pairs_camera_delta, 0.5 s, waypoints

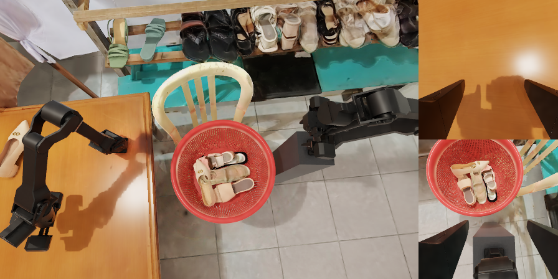R 306 -20 748, -40 23 89, 4 -96 27, 71. L -563 302 813, -39 54 74, -9 -83 56, 74. Camera 921, -1 -27 -96

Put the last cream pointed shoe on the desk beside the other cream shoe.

R: position x=-2 y=-1 z=+2 rotation rx=+0.1 ry=+0.7 rz=-0.2 grip=+1 | L: position x=+157 y=+25 z=-3 rotation rx=+18.5 ry=-24.5 rz=-49.1 grip=+2
